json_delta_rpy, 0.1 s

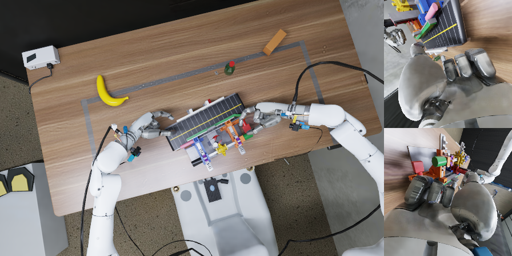R 445 -121 196, -49 79 -37, -78 -19 60, 38, tips -65 -141 231, -62 -188 230, -28 -145 132, -7 -147 129, 13 -153 122. L 530 137 158, -43 -75 -50, 78 -4 -62, 61, tips -73 133 219, -76 208 220, -33 152 123, -12 154 120, 8 159 113. Camera 404 98 1133, 10 -3 -99, -28 -96 0

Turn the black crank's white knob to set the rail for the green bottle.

{"right": {"position": {"x": 0.1, "y": 5.8, "z": 7.9}, "rotation": {"roll": -0.8, "pitch": -3.0, "yaw": 2.4}, "grip": 0.43}, "left": {"grip": 0.65}}
